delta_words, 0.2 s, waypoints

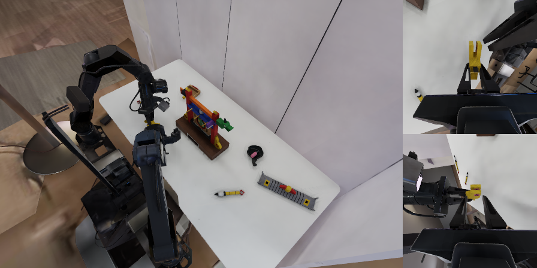R -214 824 597, -21 43 88, 5 90 -43, 35. L -250 829 645, 2 90 -43, -32 -40 -86, 21. Camera 900, 0 82 57, 100 0 0

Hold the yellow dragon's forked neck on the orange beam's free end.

R left 2 down 3 away 4 tipaway 0 open 1 L right 0 close 21
